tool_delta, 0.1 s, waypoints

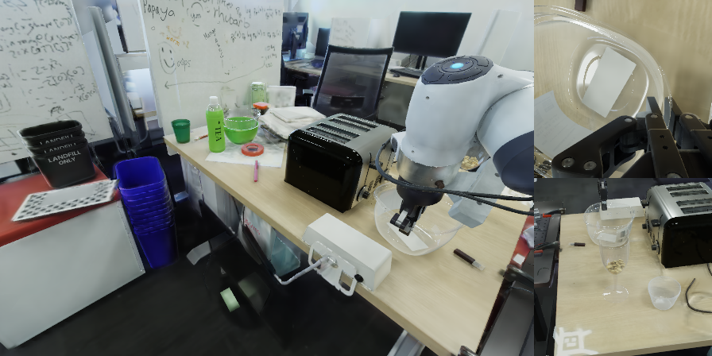R 311 376 410, 22 96 20, -72 29 -63, 12. Camera 468, 2 54 84, 100 -3 0

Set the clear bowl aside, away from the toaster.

R508500479500501501489
